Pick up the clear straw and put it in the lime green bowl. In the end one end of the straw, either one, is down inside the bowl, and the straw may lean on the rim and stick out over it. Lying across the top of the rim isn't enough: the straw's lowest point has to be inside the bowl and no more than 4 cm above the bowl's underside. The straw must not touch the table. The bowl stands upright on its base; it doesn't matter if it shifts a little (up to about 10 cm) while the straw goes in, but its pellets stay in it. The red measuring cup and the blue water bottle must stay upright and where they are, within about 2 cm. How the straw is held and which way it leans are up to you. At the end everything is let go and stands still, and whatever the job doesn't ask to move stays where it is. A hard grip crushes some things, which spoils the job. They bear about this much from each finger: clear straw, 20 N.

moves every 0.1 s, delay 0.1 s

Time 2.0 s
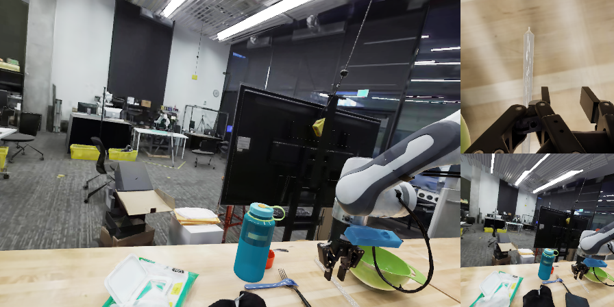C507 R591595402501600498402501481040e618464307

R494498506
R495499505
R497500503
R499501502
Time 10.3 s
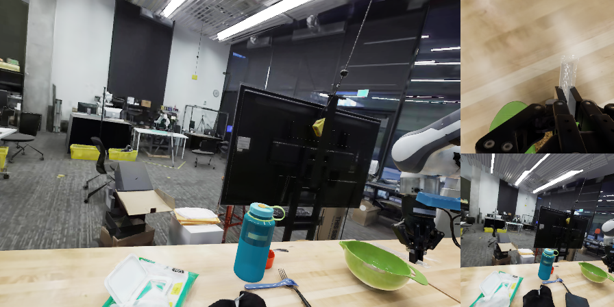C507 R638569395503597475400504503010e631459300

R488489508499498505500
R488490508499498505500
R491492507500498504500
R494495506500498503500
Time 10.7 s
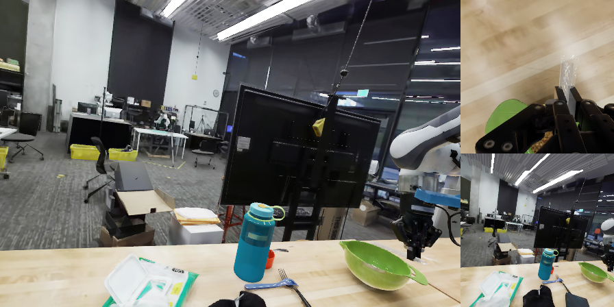C507 R637567396501597474400502503010e631459301

R496498503
R498501501
hold
hold
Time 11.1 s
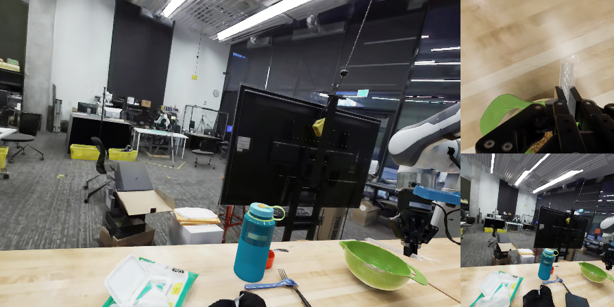C507 R636566397499597474400500501010e630460301

hold
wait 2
R500508499494500500500
R500518498488500500500
R500527500482500500500
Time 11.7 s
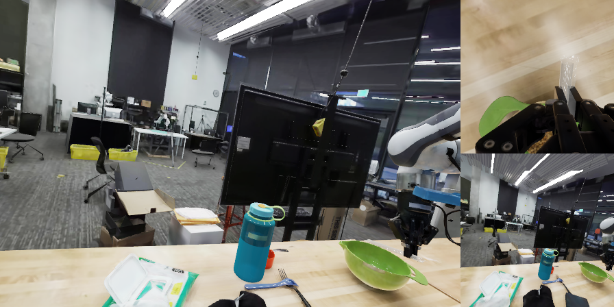C507 R635567396499596471400500501010e630461303

R501534503479500500500
R502531507482500500500
R503525509486501500500
R504514509492501500500
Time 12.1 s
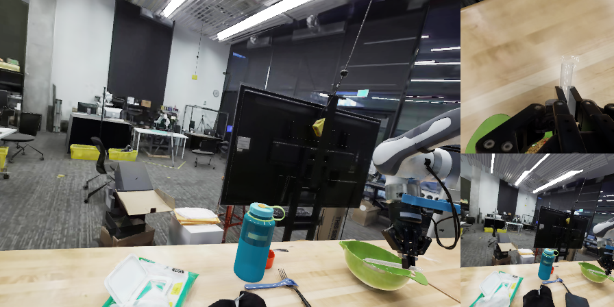C507 R635575394500589454400500501010e629468314

R503504507496501500500
R503498505
R502495503
R502496502
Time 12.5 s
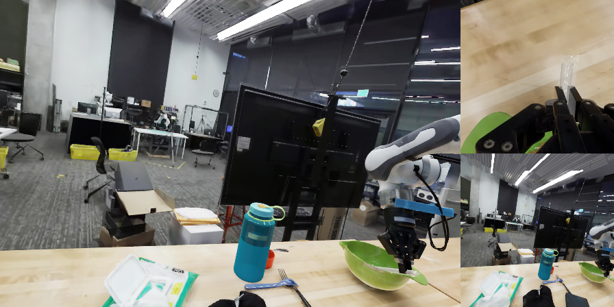C507 R635578396500586450400501501010e629473320

R502498501
R502500501
hold
hold
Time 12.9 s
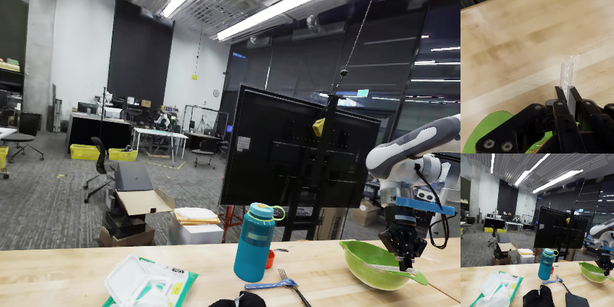C507 R636577396499586450400500502010e629473320

hold
hold
hold
hold
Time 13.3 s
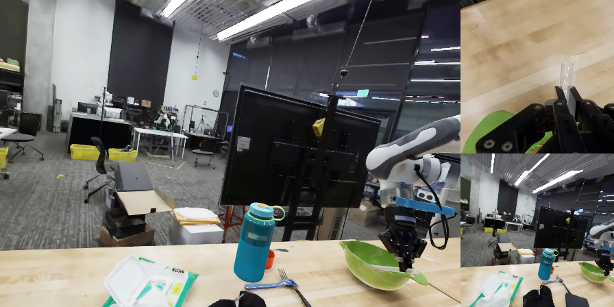C507 R636577396499586449400500502010e629474320

hold
R500499500500500500520
R500499499500500500520
R500499499500500500518
R500500499500500500508
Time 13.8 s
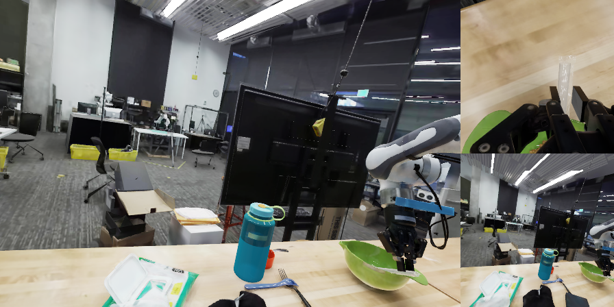C507 R636577396499586449400500502026e629474320

hold
hold
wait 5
R500489503506500500540
R500478507512500500540
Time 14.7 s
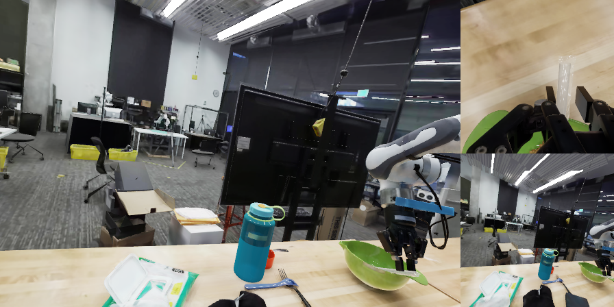C507 R636577396499586449400500502031e629473319

R500457509523500500540
R500440507531500499540
R500429496535500499537
R500426485536500498528
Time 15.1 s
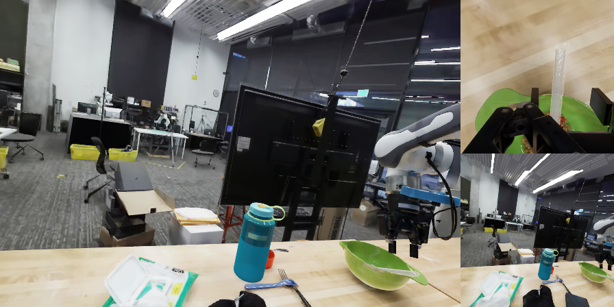C507 R636566403498594467400499502065e630466310

R501443478529500498519
R501461475523500497509
R501484479514500497500
R502499487509500497500
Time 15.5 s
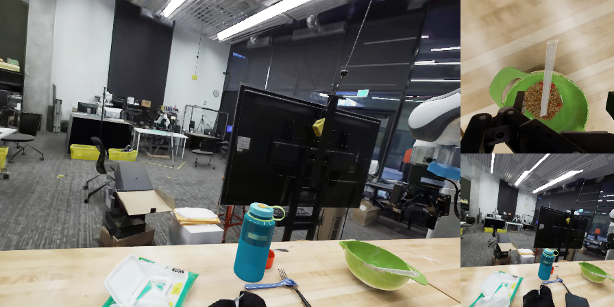C507 R635547400497600494400497501088e632454288

R502506493505501497500
R503507498504501497500
R503505500503501497500
R503503500503500497500
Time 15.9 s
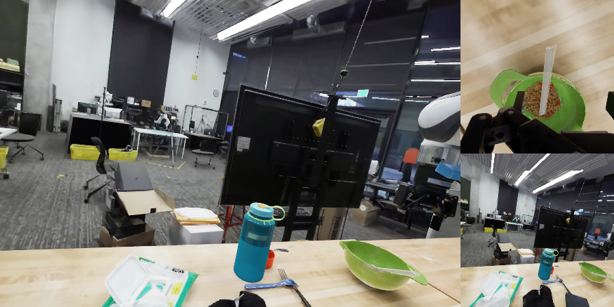C507 R635547397497600497400497501088e633452282

R502501499502500497500
R502499499
R501498499
hold
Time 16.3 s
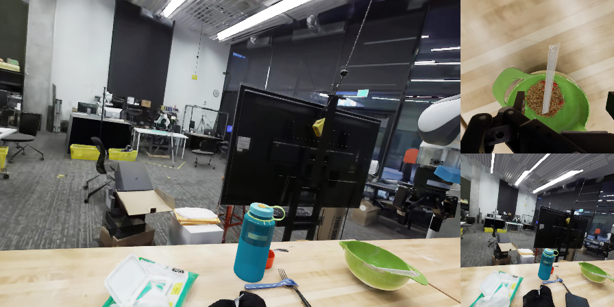C507 R635548397500600499400500501088e633452281

hold
hold
hold
hold
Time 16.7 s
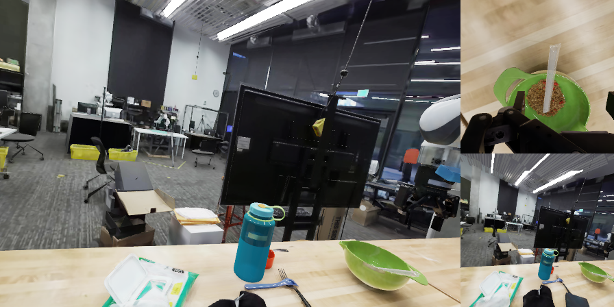C507 R636547397500600500400500501088e633452280

hold
hold
hold
hold
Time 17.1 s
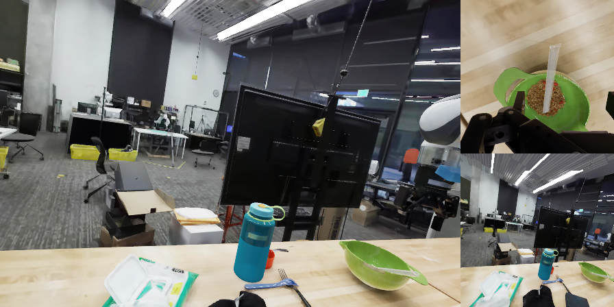C507 R635547397500600500400500501088e633452280

hold
hold
hold
hold
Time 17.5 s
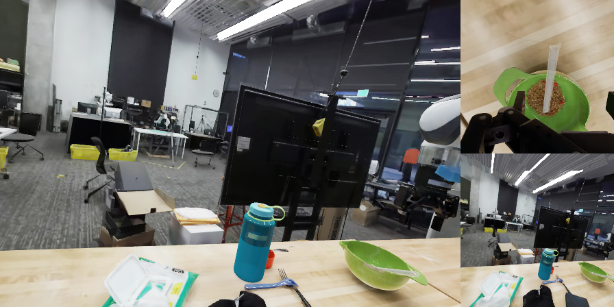C507 R635547397500600500400500501088e633452280

hold
hold
hold
hold
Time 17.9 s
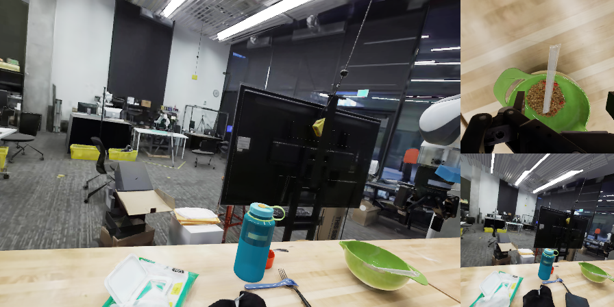C507 R635547397500600500400500501088e633452280

done
